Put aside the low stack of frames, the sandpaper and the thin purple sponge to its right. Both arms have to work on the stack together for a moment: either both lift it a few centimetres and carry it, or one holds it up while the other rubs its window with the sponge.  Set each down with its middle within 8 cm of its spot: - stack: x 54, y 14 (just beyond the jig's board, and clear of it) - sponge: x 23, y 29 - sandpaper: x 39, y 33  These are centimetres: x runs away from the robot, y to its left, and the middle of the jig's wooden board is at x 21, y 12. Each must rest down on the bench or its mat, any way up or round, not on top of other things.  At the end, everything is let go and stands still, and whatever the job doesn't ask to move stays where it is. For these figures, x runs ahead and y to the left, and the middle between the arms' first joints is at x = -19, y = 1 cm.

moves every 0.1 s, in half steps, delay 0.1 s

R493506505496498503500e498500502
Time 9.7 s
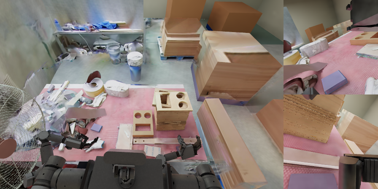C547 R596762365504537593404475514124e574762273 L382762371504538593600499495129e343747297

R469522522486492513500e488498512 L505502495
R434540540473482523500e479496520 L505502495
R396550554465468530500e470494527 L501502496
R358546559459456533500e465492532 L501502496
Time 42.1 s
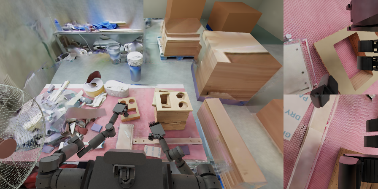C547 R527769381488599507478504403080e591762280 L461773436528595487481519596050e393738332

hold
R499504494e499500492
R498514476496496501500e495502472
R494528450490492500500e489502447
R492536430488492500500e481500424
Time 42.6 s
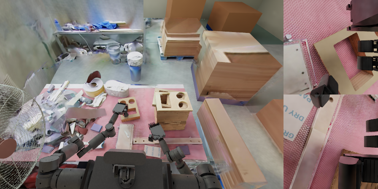C547 R527771377488599505480502402080e590762276 L461773436528595487481519596050e393738332

R494538418488492502500e478494404
R499534411486492502500e476486393
R505528410488494502500e473476389
R514520414490498504500e473466389
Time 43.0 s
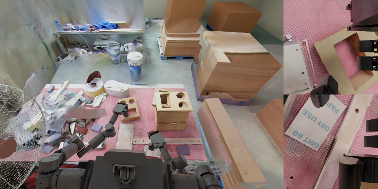C547 R526778360489599496486494401080e585760257 L461773436528595487481519596050e393738332

R523516423490502502500e474460397
R527510434492504501500e477456411
R529506446496506501500e481458424
R523504459496506501500e486464444
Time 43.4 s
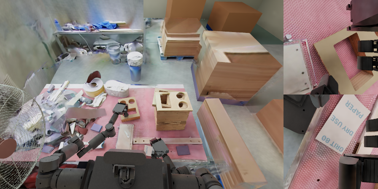C547 R532781344489599491484489402080e580752236 L461773436528595487481519596050e393738332

R516502477e491478469
R507502491e496492489
hold
hold
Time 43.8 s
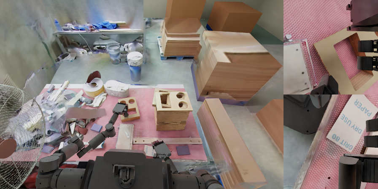C547 R534781341489599490483488402080e579748230 L461773436528595487481519596050e393738332

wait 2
R500512500500500498506
R500524500500500498506
R500528500
R502528500
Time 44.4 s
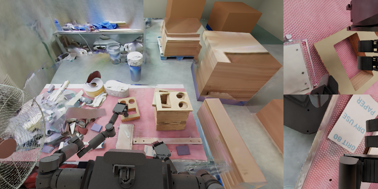C547 R535784341489599490483488402083e580748230 L461773436528595487481519596050e393738332

R502528500e534508508
R500528500e534510510
R504524501
R502520500
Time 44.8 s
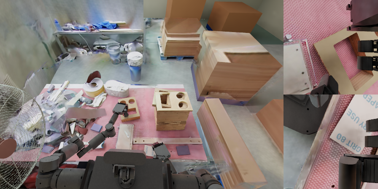C547 R535790341489599489483488402083e585749231 L461773436528595487481519596050e393738332

R502518500
R500516500
R500514500
R500510500
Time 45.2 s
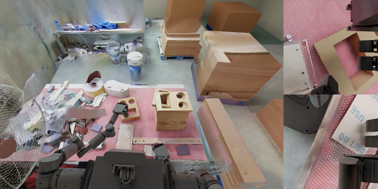C547 R535793341489599490483488402083e586750232 L461773436528595487481519596050e393738332

R500508500e513504506
R499504492e512498498
R501504484
R498502476
